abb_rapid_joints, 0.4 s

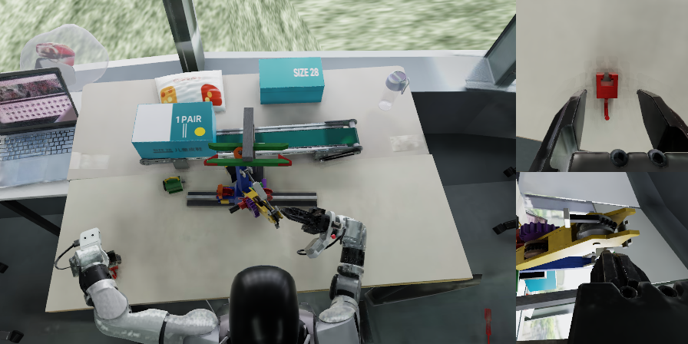R joints -40 -18 -21 21 -16 -88 48, 282 -55 227, 25 93 27, -20 -22 95, 0. L joints -58 93 -63 44 -75 63 -31, 211 429 42, 19 5 -98, 33 -94 2, 46. Camera -30 8 1063, 45 0 -90, -3 -100 -2
T_ROB_R: MoveAbsJ [-40.4,-18.3,-21.3,21.2,-15.9,-87.6,47.8], vmax, fine, tool0;
T_ROB_R: g_MoveTo 0.0;
T_ROB_L: MoveAbsJ [-58.3,93.2,-63.0,43.9,-74.8,63.5,-31.5], vmax, fine, tool0;
T_ROB_L: g_MoveTo 45.9;

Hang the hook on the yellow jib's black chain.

T_ROB_L: MoveAbsJ [-57.3,92.4,-64.0,46.3,-73.5,63.0,-31.3], vmax, fine, tool0;
T_ROB_L: g_MoveTo 46.2;
